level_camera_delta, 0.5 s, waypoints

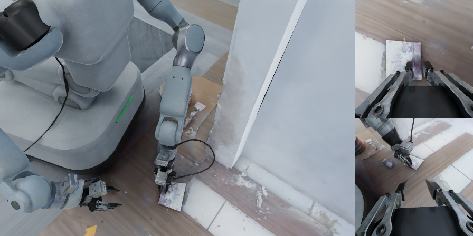R -207 883 292, 64 74 20, 30 0 -95, 50. L -57 1041 373, -9 90 -43, -98 1 22, 21. Camera 1058, 0 81 59, 100 0 0

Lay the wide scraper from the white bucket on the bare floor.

R500500500500500500501 L499484503499501500515
